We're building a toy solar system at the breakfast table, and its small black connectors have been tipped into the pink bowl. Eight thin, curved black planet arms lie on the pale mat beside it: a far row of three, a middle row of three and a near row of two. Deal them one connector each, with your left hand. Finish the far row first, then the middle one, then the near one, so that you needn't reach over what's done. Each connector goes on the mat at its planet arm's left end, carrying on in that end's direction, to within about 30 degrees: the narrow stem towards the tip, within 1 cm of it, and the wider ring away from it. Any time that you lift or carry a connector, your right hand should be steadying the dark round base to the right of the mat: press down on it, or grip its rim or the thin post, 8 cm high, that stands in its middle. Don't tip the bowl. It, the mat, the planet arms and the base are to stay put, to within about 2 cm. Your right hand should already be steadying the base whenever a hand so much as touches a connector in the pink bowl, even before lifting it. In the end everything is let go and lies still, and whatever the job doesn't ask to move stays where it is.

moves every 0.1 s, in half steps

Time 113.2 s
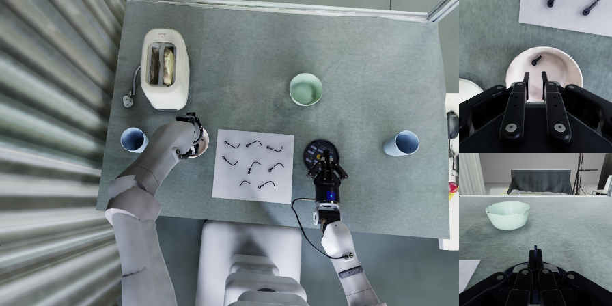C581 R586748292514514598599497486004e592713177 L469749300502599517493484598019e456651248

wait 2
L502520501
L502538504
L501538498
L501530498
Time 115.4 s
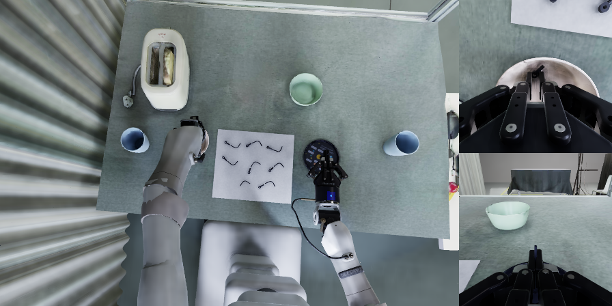C581 R586748292514514598599497486004e592713177 L470762301502599517494484598012e467665246

L499498502500500500495
L499500502500500500495
L500500500500500500495
L501502498500500500495
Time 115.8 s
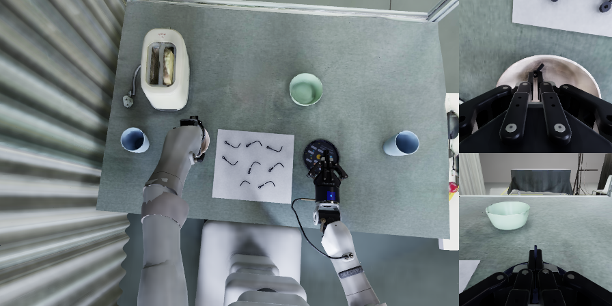C581 R586748292514514598599497486004e592713177 L470762302502599517494483598008e467665246

L500500500500500500495
L497500500500500500508
hold
hold
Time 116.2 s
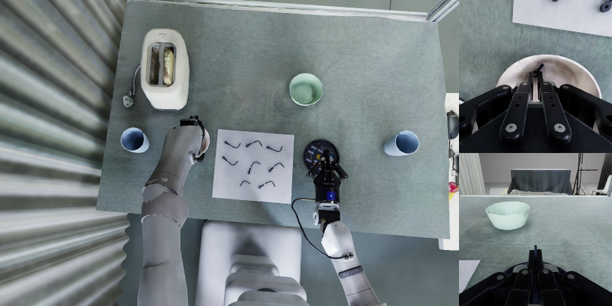C581 R586748292514514598599497486004e592713177 L470762302502599517494483598008e466664246

hold
L500490497
L500480497
L500458500
L501444498
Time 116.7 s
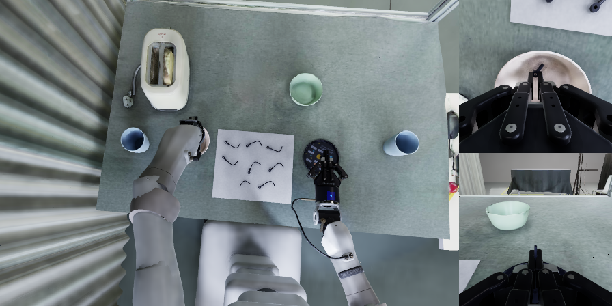C581 R586748292514514598599497486004e592713177 L470757300501599516494484599008e462657247

L506426495500484497500
L514416488498468496500
L527436473499468494500
L538460458501474496500
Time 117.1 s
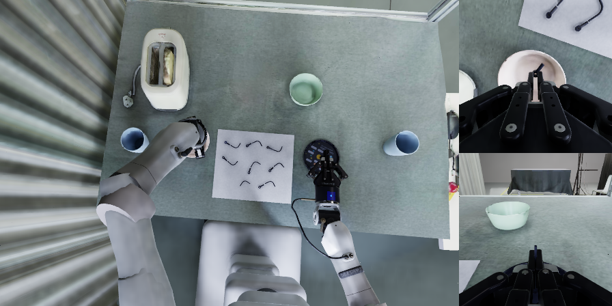C581 R586748292514514598599497486004e592713177 L474744294500599515474485595008e454643248

L541472446498478496500
L527478465498486499500
L527492465498486499500
L537504452500480497500
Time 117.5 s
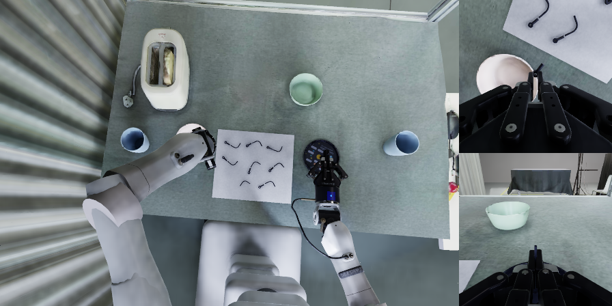C581 R586748292514514598599497486004e592713177 L481742285499599514460487591008e451639248

L544508443497478498500
L529504459497486498500
L530510458497484498500
L536518450498474499500
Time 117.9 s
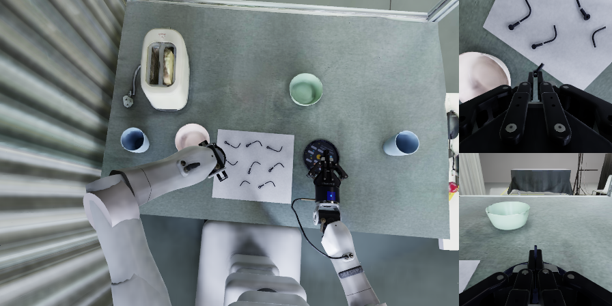C581 R586748292514514598599497486004e592713177 L487744275499599513446488584008e451640248

L535518451497478498500
L534520453495474497500
L536524450497466498500
L537526448495464497500
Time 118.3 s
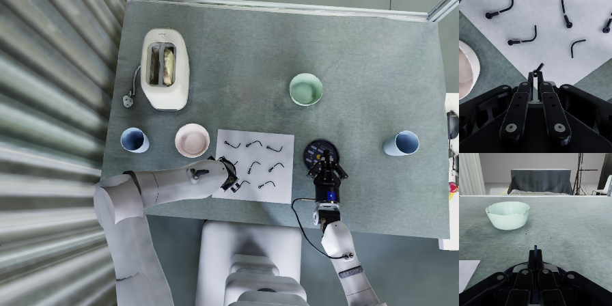C581 R586748292514514598599497486004e592713177 L495748265497599511428490569008e453645248

L534526453495464497500e502552494
L528524461495464497500e499552492
L526524460492464497500
L522520469496464499500
